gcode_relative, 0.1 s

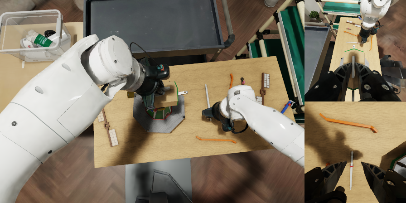R 435 -257 77, 3 0 -100, -4 100 0, 39. L 479 -13 328, 4 -51 -86, -100 -9 1, 6. Camera 308 22 861, 24 -1 -97, -4 -100 0

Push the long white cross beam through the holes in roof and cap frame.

T1 G91 G1 X1.2 Y-2.1 Z-0.6 A-0.2 B0.6 C-0.4 S39.8
T2 G91 G1 X0.3 Y0.1 Z0.0 A0.0 B0.0 C0.0 S0.0
